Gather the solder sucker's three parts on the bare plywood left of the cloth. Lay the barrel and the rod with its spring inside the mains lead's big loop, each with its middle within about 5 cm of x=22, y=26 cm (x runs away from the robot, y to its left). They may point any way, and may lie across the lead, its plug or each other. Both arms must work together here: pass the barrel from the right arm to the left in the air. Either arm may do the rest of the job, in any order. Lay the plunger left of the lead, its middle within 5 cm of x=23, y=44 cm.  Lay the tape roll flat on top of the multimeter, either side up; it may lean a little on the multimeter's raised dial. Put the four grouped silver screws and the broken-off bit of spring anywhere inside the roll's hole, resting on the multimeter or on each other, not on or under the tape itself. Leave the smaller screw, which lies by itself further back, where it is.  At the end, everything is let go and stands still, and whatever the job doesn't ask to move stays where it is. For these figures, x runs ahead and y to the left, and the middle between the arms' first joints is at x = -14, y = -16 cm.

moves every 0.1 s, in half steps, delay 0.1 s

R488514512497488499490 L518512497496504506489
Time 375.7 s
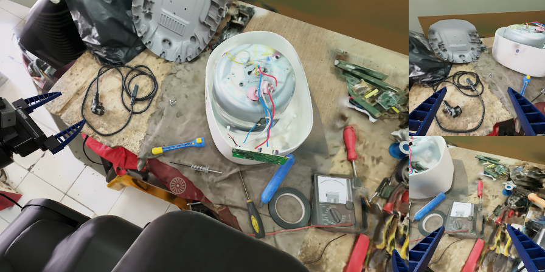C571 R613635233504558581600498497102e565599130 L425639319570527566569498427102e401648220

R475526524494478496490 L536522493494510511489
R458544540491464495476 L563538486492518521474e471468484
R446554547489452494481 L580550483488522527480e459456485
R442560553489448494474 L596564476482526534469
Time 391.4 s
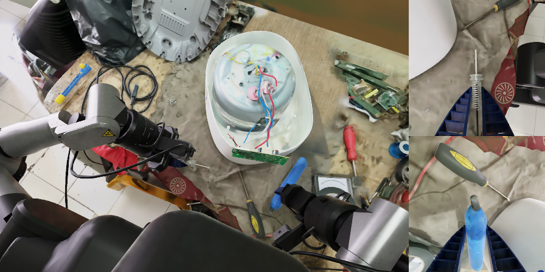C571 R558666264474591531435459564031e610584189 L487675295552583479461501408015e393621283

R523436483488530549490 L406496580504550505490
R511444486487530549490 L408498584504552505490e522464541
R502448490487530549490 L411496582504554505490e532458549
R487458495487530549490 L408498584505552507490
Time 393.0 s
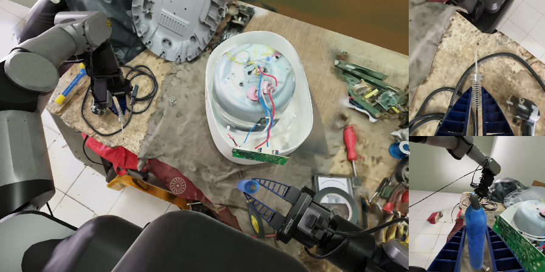C571 R526636268420507559559490580031e609587179 L438687336506589456401500485015e425599308

R468490503492512527490 L499504498
R486496502497506512490 L501504497
R494498501 L500504496e495510498
L501502497e495510498
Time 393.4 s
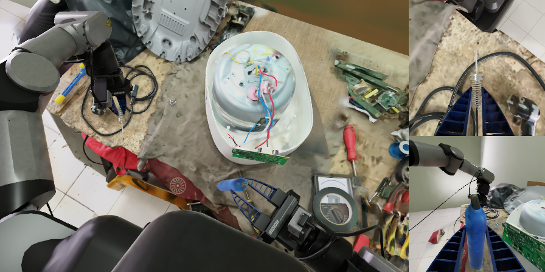C571 R523635268423500563563499577031e609596177 L438688336506589455401499486015e425599308

hold
hold
hold
hold
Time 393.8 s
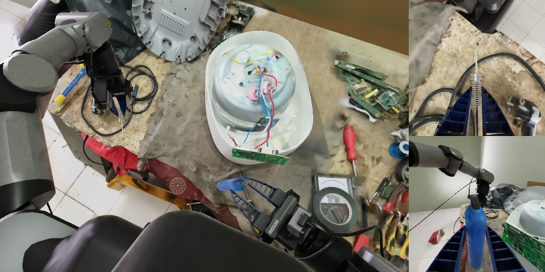C571 R522635268423500563563500577031e609596177 L438688336506589455401500485015e424600308

hold
hold
hold
hold
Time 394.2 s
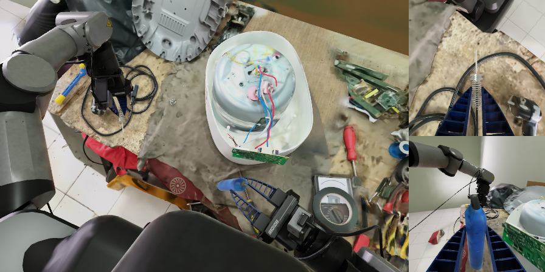C571 R522635268423500563563500577031e609596177 L438688336506589455401500486015e424600308

hold
L499500498500500500514
L499500498500500500512
L498500501500500500509
hold
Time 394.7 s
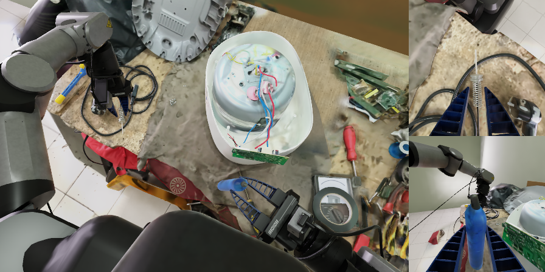C571 R522635268423500563563500577031e609596177 L438688336506589455401499485025e424600308

hold
hold
L502476499
L502450499
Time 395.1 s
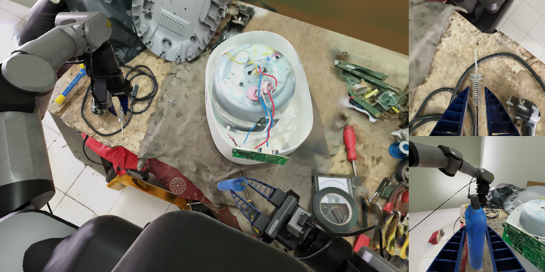C571 R522635268423500563563500577031e609596177 L438685335506589454401500486025e423597308

L523430482493488488506
L545426459482476477506
L557444440475470472511
L566460432470466467508
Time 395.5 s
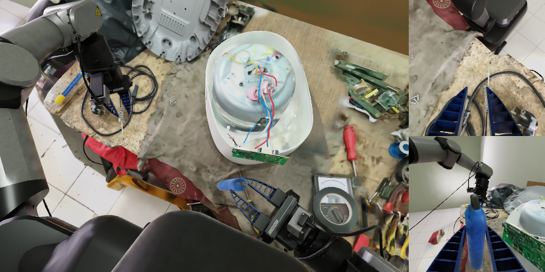C571 R522635268423500563563500577031e609596177 L447674328525581448405512472034e419591306

L570470426467464464512
L571472428469464463509
L574472424470464465519e424518461
L578470423468462466515e421520454
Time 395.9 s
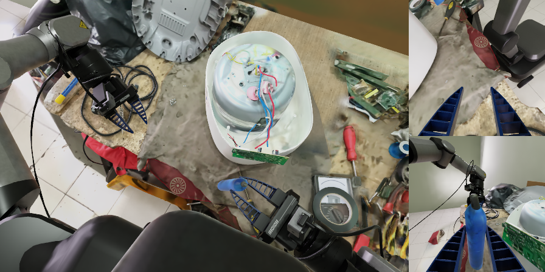C571 R522635268423500563563500577031e609596177 L463668312558558442420525445052e408590301

L582464417470458467509
L587464410470456472500
L591462404471456478500
L594462400472456481500
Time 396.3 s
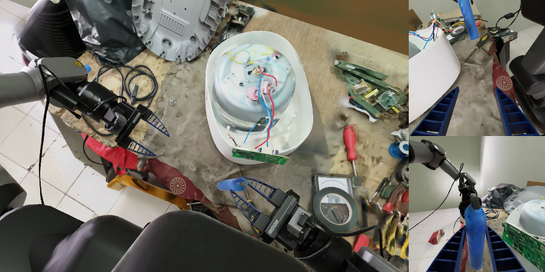C571 R522635268423500563563500577031e609596177 L482660295584532456448525419060e395591291

L594462400475454487500
L593462398474454491500e467510464
L595472413478464494500e483542486
L595484428481474495500
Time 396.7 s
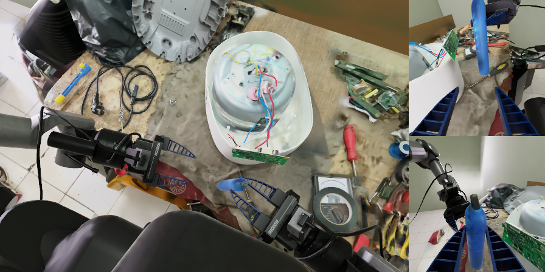C571 R522635268423500563563500577031e609596177 L502653277596520481478516404060e390594286

L590500452488488497500
L581508471493496499500
L562508488
L547504493
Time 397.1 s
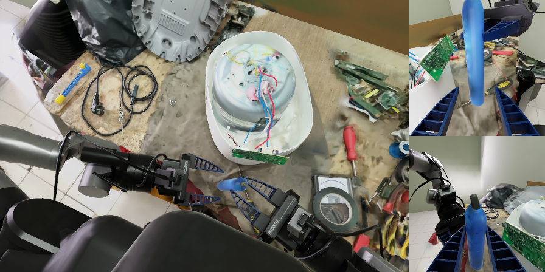C571 R522635268423500563563500577031e609596177 L520654270597519485483512402060e392610287

L523502499497500499460
L507500501497500499460
L499502503500500500460e498504494
L498504501501500502472e494506492
